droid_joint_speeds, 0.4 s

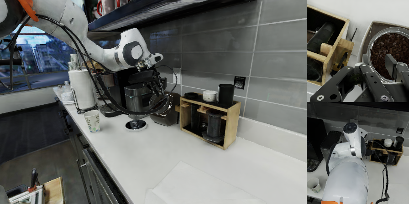R joints 11 7 4 -110 -15 142 -1, 678 157 213, 43 -3 -90, -38 90 -21, 33. Camera 228 -463 445, 51 79 -34, 83 -56 -6

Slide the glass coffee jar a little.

[-0.04, 0.00, 0.04, 0.00, -0.01, 0.00, 0.00, 0.61]
